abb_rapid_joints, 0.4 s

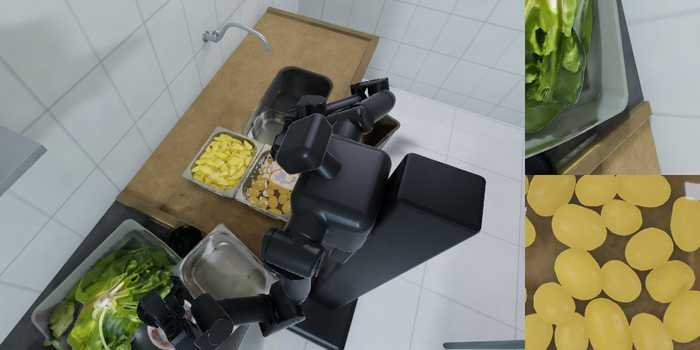R joints 40 -63 -12 -153 19 46 75, 211 -250 151, 0 25 -97, 100 0 0, 74. L joints 4 7 47 -130 -30 47 -91, 379 434 242, 76 -32 -57, -39 -92 0, 103. Camera -13 443 1281, 21 -45 -86, -90 -43 0
T_ROB_R: MoveAbsJ [40.4,-62.7,-11.6,-152.5,19.1,45.5,74.8], vmax, fine, tool0;
T_ROB_R: g_MoveTo 74.3;
T_ROB_L: MoveAbsJ [3.7,7.1,46.8,-130.3,-30.1,47.0,-90.6], vmax, fine, tool0;
T_ROB_L: g_MoveTo 103.0;

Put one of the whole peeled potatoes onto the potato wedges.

T_ROB_R: MoveAbsJ [32.5,-66.7,-1.5,-151.8,19.1,46.3,72.7], vmax, fine, tool0;
T_ROB_R: g_MoveTo 73.8;
